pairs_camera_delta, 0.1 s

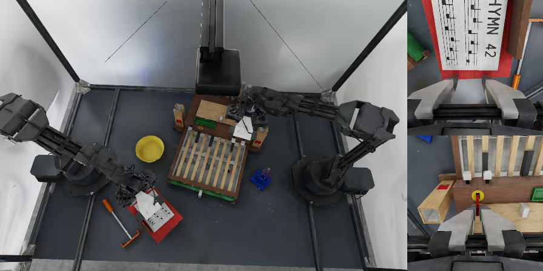R 153 -39 946, -3 45 89, -96 -26 10, 5. L -227 205 881, -1 44 90, -74 60 -30, 39. Camera 998, 2 -43 -90

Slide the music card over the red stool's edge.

R: position x=+0 y=+0 z=+0 grip=-5 | L: position x=+2 y=+5 z=+2 rotation rx=+0.0 ry=+0.0 rz=+0.1 grip=+1
